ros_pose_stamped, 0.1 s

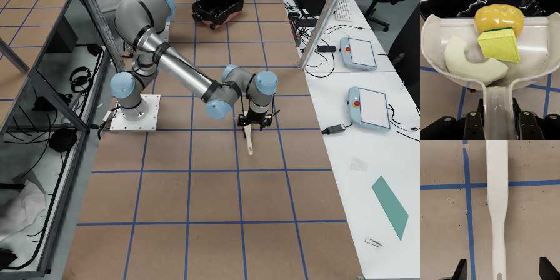R 612 -575 157, 0 0 -100, 100 -2 0, 79. L 463 762 249, 4 -27 -96, -98 -18 0, 30. Camera 420 -1092 1007, 0 48 -88, 100 0 -1
right_pose: {position: {x: 0.6119, y: -0.5755, z: 0.1573}, orientation: {x: 0.713, y: 0.702, z: -0.001, w: 0.002}}
right_gripper: {position: 0.0787}
left_pose: {position: {x: 0.4627, y: 0.7622, z: 0.2489}, orientation: {x: 0.761, y: -0.634, z: 0.105, w: 0.091}}
left_gripper: {position: 0.0295}

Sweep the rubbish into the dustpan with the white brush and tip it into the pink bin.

right_pose: {position: {x: 0.6118, y: -0.5755, z: 0.1570}, orientation: {x: 0.713, y: 0.701, z: -0.001, w: 0.001}}
right_gripper: {position: 0.0790}
left_pose: {position: {x: 0.4694, y: 0.7272, z: 0.2816}, orientation: {x: 0.768, y: -0.640, z: 0.008, w: 0.007}}
left_gripper: {position: 0.0000}
